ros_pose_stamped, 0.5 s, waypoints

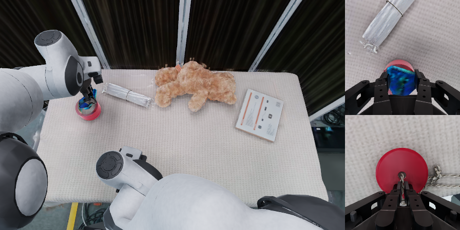R 249 159 59, -3 -2 -100, -15 -99 2, 5. L 549 374 133, -1 -2 -100, -90 -44 1, 39. Camera 192 6 911, 38 4 -93, 13 -99 1
right_pose: {position: {x: 0.2489, y: 0.1585, z: 0.0594}, orientation: {x: 0.997, y: -0.077, z: -0.013, w: 0.009}}
right_gripper: {position: 0.0050}
left_pose: {position: {x: 0.5488, y: 0.3739, z: 0.1329}, orientation: {x: 0.848, y: -0.530, z: 0.001, w: 0.009}}
left_gripper: {position: 0.0390}

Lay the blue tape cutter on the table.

right_pose: {position: {x: 0.2763, y: -0.0022, z: 0.0850}, orientation: {x: 0.903, y: -0.430, z: -0.001, w: 0.001}}
right_gripper: {position: 0.0003}
left_pose: {position: {x: 0.5145, y: 0.2584, z: 0.1490}, orientation: {x: 0.846, y: -0.533, z: -0.004, w: 0.001}}
left_gripper: {position: 0.0000}
